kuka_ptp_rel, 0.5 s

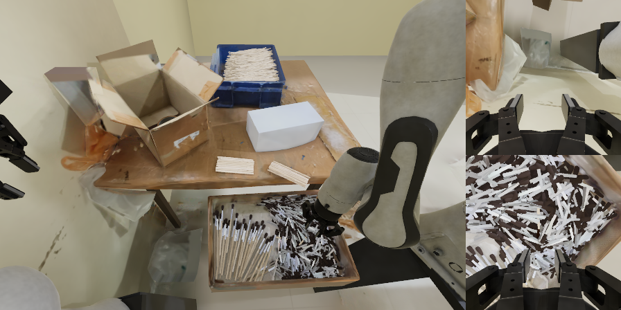R joints 27 41 26 -162 14 199 55, 125 -161 -83, -17 13 -98, -89 -44 10, 30. L joints 14 -59 -5 -168 -5 108 61, 246 471 287, 0 0 -100, -100 6 0, 46. Camera -5 150 561, 61 -15 -78, -23 -97 0

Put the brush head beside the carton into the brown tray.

R: PTP_REL {A1 -4.65, A2 -8.00, A3 5.33, A4 -3.08, A5 -0.41, A6 -5.26, A7 2.25}
R: GRIP(29.6)
L: GRIP(45.9)
